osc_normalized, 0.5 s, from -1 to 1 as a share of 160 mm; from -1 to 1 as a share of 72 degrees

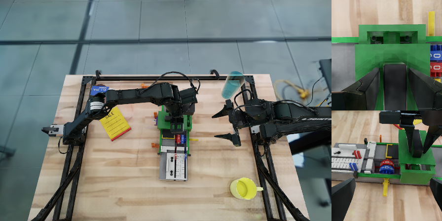R 5 -197 194, -1 85 -53, 100 2 0, 81. L 72 -52 116, -1 -29 -96, -100 5 0, 31. Camera -262 10 937, 42 0 -91, 0 -100 -1

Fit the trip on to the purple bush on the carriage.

[0.000, 0.000, 0.000, 0.000, 0.000, 0.000, -0.99, -0.004, 0.045, 0.175, -0.004, 0.000, 0.000, -1.00]
